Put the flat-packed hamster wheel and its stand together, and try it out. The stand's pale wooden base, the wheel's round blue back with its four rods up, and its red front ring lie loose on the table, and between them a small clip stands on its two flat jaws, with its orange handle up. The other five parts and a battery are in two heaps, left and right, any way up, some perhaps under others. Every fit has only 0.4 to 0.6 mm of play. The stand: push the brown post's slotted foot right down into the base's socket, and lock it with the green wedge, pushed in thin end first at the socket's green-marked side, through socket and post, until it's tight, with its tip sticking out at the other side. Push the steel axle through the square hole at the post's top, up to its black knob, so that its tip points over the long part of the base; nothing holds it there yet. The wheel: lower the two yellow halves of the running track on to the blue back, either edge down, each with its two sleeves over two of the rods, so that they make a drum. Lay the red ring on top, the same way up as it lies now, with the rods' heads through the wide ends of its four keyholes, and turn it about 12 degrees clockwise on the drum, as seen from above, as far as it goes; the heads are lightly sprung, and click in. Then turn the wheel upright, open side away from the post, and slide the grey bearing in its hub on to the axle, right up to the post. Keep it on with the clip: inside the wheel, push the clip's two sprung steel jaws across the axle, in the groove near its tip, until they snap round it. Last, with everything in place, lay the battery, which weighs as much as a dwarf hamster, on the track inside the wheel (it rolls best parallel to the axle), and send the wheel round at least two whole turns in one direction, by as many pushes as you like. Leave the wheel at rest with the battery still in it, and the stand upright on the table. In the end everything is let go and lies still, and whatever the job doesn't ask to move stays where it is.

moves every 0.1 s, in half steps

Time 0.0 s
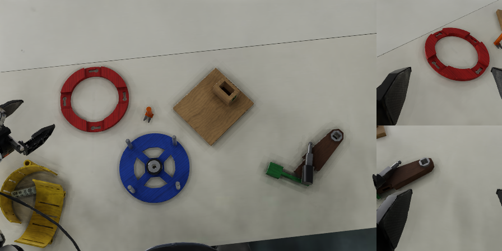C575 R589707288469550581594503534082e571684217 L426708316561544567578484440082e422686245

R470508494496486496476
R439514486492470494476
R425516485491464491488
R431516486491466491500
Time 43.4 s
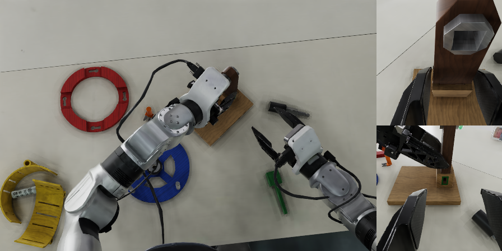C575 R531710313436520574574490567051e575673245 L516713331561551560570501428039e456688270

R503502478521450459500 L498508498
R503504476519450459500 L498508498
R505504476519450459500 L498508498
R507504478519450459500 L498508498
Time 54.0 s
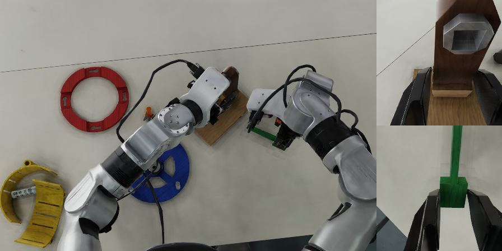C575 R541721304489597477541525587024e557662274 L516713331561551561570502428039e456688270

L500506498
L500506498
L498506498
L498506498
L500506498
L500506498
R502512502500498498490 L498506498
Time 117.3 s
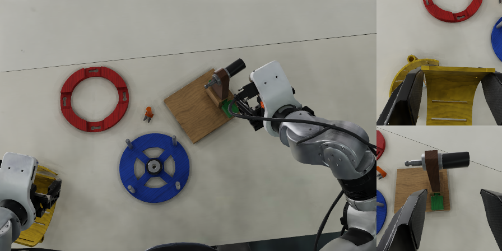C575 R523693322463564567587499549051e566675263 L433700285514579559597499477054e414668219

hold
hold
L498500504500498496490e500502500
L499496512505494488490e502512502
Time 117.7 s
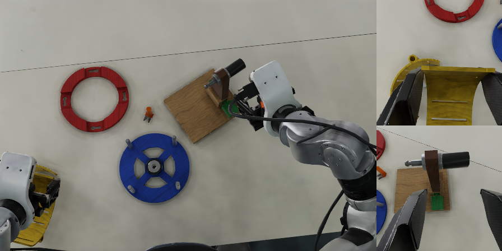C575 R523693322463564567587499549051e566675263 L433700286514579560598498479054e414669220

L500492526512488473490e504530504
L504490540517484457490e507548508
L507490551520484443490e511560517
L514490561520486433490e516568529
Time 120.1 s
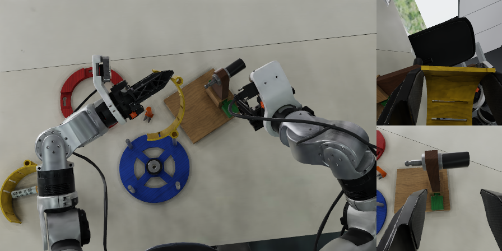C575 R523693322463564567587499549051e566675263 L489681326585488551510408462054e443695261

L504494498
L502496498
hold
hold
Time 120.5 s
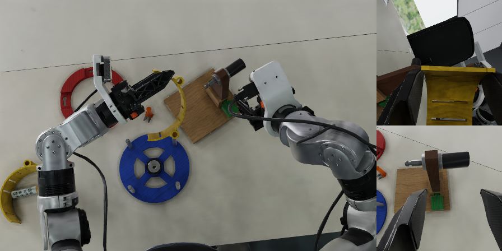C575 R523693322463564567587499549051e566675263 L489681326585487550509408461054e443695261

hold
L500530502
L500560502
L500558504
L500536502
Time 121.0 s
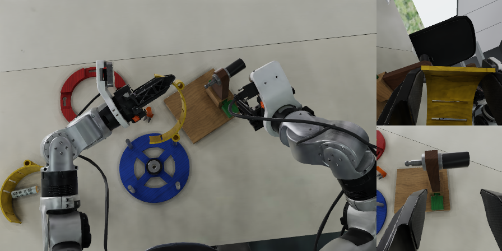C575 R523693322463564567587499549051e566675263 L490687326585486550508408461054e443696260

L498514500
L498510500
L498510500
L498510500
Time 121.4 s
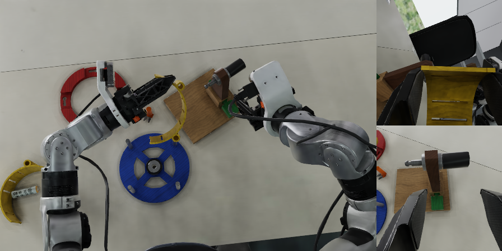C575 R523693322463564567587499549051e566675263 L490687326585487550509408461054e443696260

L498508500
L498506500
hold
hold
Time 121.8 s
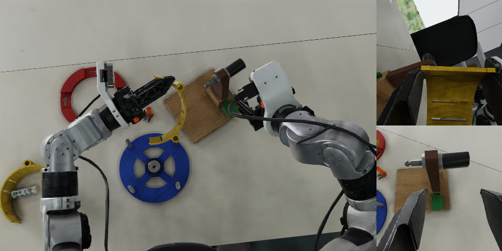C575 R523693322463564567587499549051e566675264 L489688326585487550509408461054e443696260

R487498489503482488493
R471494478505462476493
R466492474510450467489
R468496472510448463492
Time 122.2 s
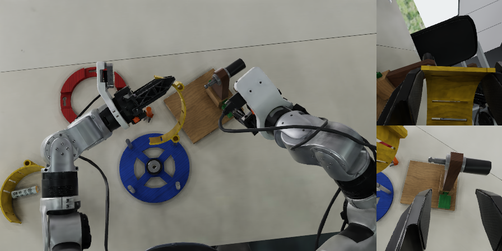C575 R517691318455567560572488568040e565671266 L489688326585487550509408462054e443696260

R470500472510448463495e501448510
R470500472508450462500e499444510
R468502472508448462500
R464502472508448464500
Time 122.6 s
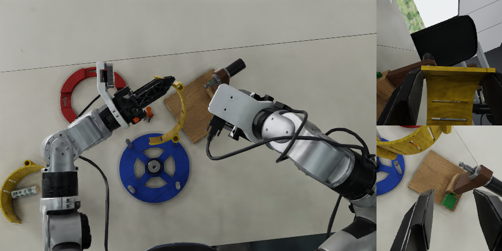C575 R510689313452574548542471586037e564662268 L489688326585487550509408462054e443696260

R470502474510450463500
R469500476510450465500
R467498476508448464500
R465498476508448464500
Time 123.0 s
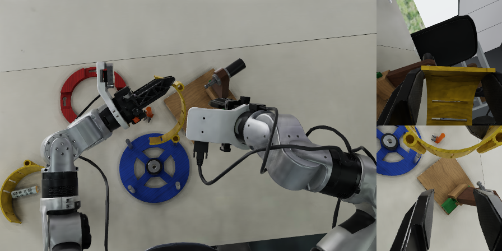C575 R503688307454581537505461592037e560655271 L489688326585487550509408462054e443696260

R465498476510448465500
R467498476510448465500
R467498476510448465500
R467496478512448465500
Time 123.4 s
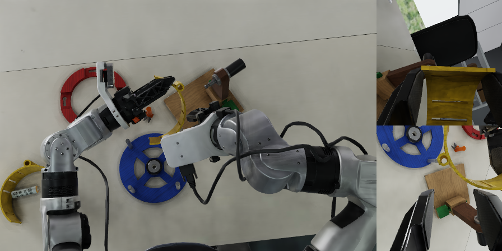C575 R496687301462588527466460585037e555649274 L489688326585487550509408462054e443696260

R473494484510454469500
R477494487510460473500
R482496493507472480500
R486496497507480486500
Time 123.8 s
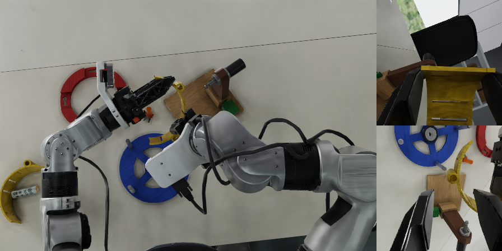C575 R492687297470593521441464572037e549645275 L489688326585487550509408462054e443696260

R492494504504492494500
R496494508504498498500
R497494510
R498494508
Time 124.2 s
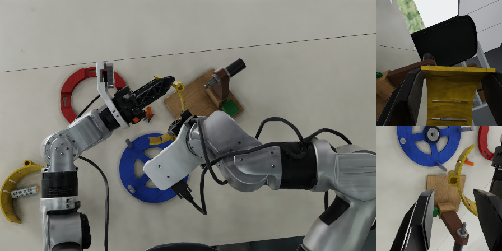C575 R492687297471593521438465570037e548644276 L489688326585487550509408462054e443696260

R498494508
R498494508
R498496508
R500498504
hold
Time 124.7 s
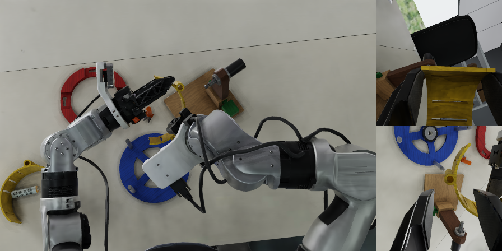C575 R491687298471593522438464570037e548645276 L489688326585487550509408462054e443696260

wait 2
R494522506502498500500
R489548511502498502500
R487554511
R487544509
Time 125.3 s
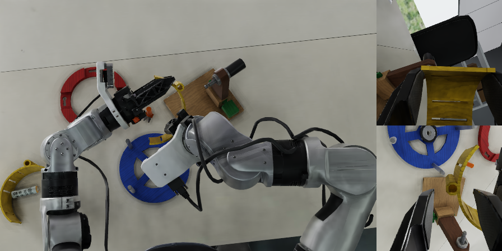C575 R490693299470593523438463569037e547648277 L489688326585487550509408462054e443696260

R490526505
R496518506
R498510502
R498506500
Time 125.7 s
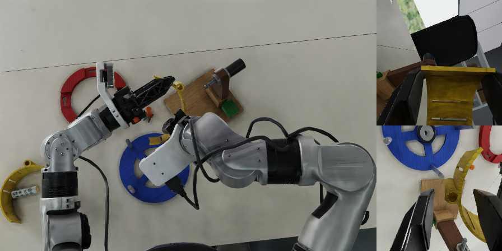C575 R489696300470592523438463569037e546649278 L489688326585487550509408462054e443696260

R498504498498498502463
R500504498498498502463
R500502498498498500479
R500502498498500500486
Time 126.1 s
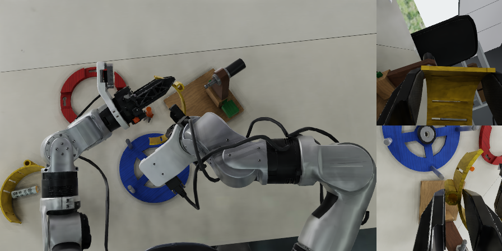C575 R489696300469592523438463569015e546649278 L489688326585487550509408462054e443696260

R500502500498500500486
R500502500500500500486
hold
hold
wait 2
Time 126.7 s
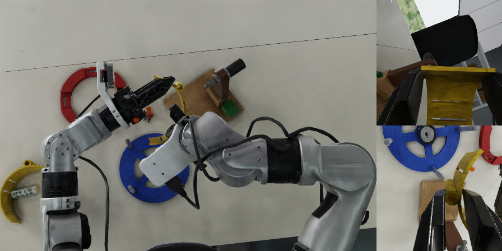C575 R489696300469593522438463569015e546649278 L489689326585488550509408462054e443696260

L500498500502500500518
L500498500502500500518
L502498500500500500514
hold
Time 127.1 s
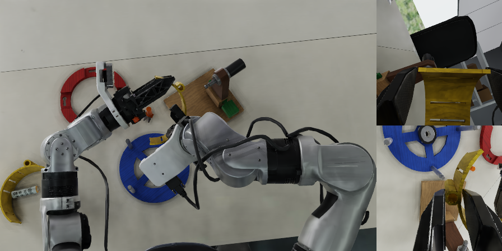C575 R489696300470593522438463569015e546650278 L489688326585487551509408461069e443696260

hold
hold
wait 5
L471502484
L442506466
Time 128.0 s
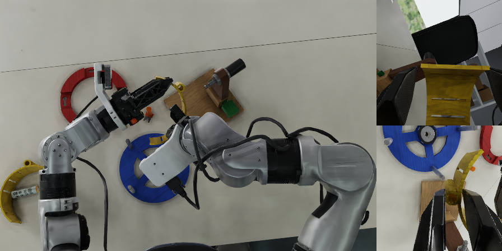C575 R489696300469593522438463569015e546649278 L487689325585488551510408462069e441696259

R501502476484494495490 L414488461
R503506452469488488490 L404464464
R502508434459486485490 L398450468
R502506430457486485490 L396450468
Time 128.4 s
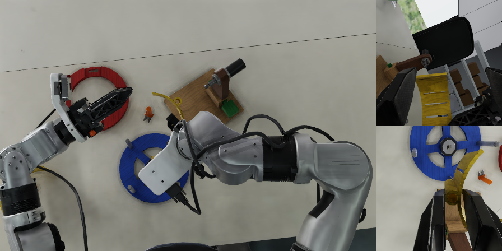C575 R489698292476597505431479569015e544649279 L470683319586488550510409461069e432693254

R502504438461486488490 L431470480
R501502446465488488490 L469486490
R500500460472492492490 L492494498
R502498470480494495490 L492496502
